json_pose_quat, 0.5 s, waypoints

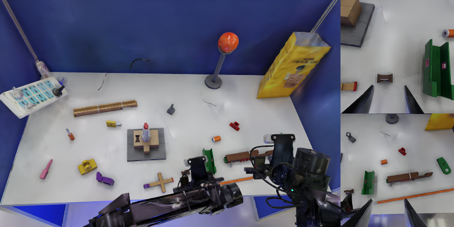R 233 -325 244, 70 1 -72, 1 -100 -1, 40. L 252 -152 62, 71 9 -70, 18 -98 6, 37. Camera -2 9 853, 54 -10 -84, -6 -99 8
{"right": {"position": [0.233, -0.325, 0.244], "rotation": [0.005, -0.926, -0.001, -0.377], "gripper": 0.040}, "left": {"position": [0.252, -0.152, 0.062], "rotation": [0.010, -0.916, -0.095, -0.389], "gripper": 0.037}}

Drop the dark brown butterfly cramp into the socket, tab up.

{"right": {"position": [0.233, -0.324, 0.244], "rotation": [0.005, -0.926, -0.002, -0.376], "gripper": 0.041}, "left": {"position": [0.244, -0.143, 0.058], "rotation": [0.035, -0.920, -0.086, -0.381], "gripper": 0.038}}
